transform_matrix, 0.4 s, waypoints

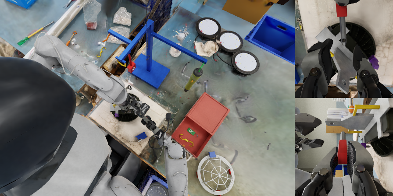R 304 -114 148, 22 97 -5, 4 -6 -100, 13. L 300 -42 200, 8 -29 -95, -100 -1 -9, 26. Camera 190 -218 992, 25 18 -95, 58 -81 0
right matrix: 0.974 0.040 0.224 0.304 -0.221 -0.062 0.973 -0.114 0.053 -0.997 -0.051 0.148; gripper: 0.013
left matrix: -0.019 -0.996 0.083 0.300 -0.956 -0.006 -0.293 -0.042 0.293 -0.085 -0.952 0.200; gripper: 0.026

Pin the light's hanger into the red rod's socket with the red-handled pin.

right matrix: 0.974 0.045 0.224 0.304 -0.221 -0.059 0.974 -0.114 0.057 -0.997 -0.048 0.148; gripper: 0.000
left matrix: -0.012 -0.996 0.086 0.301 -0.957 -0.014 -0.291 -0.041 0.291 -0.085 -0.953 0.201
